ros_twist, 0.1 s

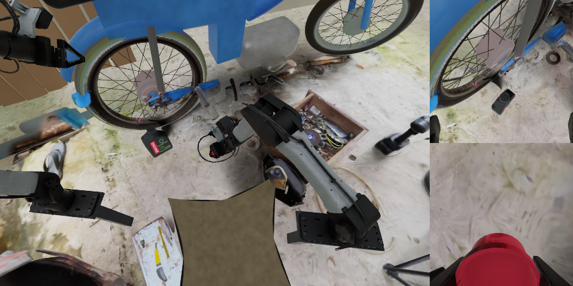R 326 -17 194, 3 52 -85, 62 -67 -40, 49. L 357 389 688, 66 -18 -73, -19 -98 7, 98. Camera -85 -106 1034, 48 10 -87, 11 -99 -6

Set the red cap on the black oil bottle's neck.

right_twist: {linear: {x: -0.009, y: 0.033, z: 0.051}, angular: {x: 0.15, y: 0.09, z: -0.13}}
right_gripper: {position: 0.008}
left_twist: {linear: {x: 0.017, y: -0.048, z: -0.043}, angular: {x: -0.09, y: -0.03, z: -0.16}}
left_gripper: {position: 0.098}
